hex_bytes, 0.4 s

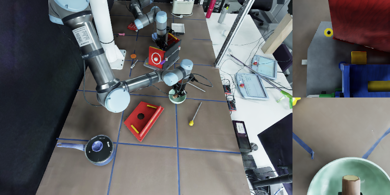R 246 963 694, -1 100 -1, 61 0 -80, 26. L 144 892 1133, 9 99 4, 76 -4 -65, 9. Camera 1024, 1 82 57, 100 -1 0

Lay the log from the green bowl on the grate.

7F9807780800800800FFF800800800800800800FFF
